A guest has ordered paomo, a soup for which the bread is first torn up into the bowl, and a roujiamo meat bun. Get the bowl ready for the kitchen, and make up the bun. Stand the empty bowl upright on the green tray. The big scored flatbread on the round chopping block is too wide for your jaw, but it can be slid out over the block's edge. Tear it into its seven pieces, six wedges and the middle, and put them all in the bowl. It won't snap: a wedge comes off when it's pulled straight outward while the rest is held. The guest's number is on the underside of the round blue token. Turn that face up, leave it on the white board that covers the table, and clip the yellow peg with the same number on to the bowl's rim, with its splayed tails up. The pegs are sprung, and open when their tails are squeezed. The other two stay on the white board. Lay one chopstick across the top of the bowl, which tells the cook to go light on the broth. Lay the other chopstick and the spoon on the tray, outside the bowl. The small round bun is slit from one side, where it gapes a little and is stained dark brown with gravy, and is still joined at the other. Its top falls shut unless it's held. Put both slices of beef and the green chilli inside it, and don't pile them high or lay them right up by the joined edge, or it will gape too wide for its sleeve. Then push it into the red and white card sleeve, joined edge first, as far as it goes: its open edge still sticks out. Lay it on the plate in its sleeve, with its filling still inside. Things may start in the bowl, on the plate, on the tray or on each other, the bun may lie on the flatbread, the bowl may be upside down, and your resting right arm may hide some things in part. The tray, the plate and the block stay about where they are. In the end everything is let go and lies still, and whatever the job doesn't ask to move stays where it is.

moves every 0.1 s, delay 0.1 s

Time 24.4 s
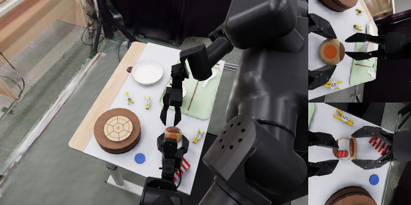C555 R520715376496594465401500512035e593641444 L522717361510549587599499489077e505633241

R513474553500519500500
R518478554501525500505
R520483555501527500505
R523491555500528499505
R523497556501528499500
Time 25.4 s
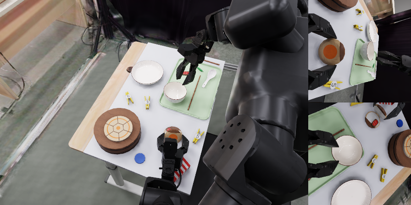C555 R536704430470594482448499585041e635625440 L522717361510549587599499489077e505633241

R521516557500530500500
R520516552499528499500
R518515549500526500500
R512510540501520501500
R511509531500516500500
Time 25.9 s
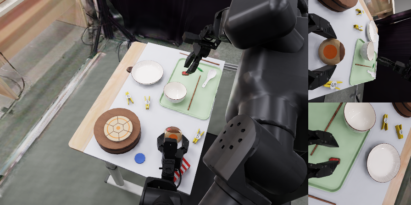C555 R546711456466594498493500600041e640633425 L522717361510549587599499489077e505633241

R505504518500509500500
R501501506
hold
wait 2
R499510501
R497520500
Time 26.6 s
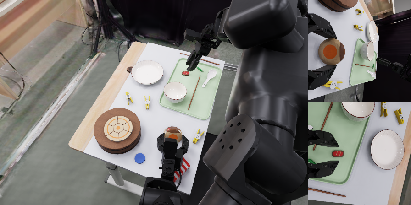C555 R548713462466594502504499600041e639636422 L522717361510549587599499489077e505633241

R497524498
R497521498
R498516499
R499513499
R499507500
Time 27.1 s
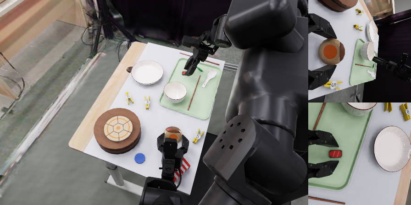C555 R547723461466594502504500600041e637639421 L522717361510549587599499489077e505633241

R500503500
R500501501500500500479
R500501501500500500479
R500500501500500500484
R501500501500500500493
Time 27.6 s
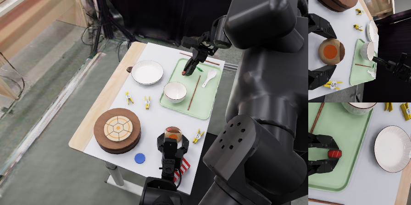C555 R546724461465594501504500600026e637639421 L522717361510549587599499489077e505633241

R501500501500500500495
R501500501500500500495
R501501500500500500495
R501501500500500500505
R503489498500499500500
R504477496500498499500
R498469479501488500500
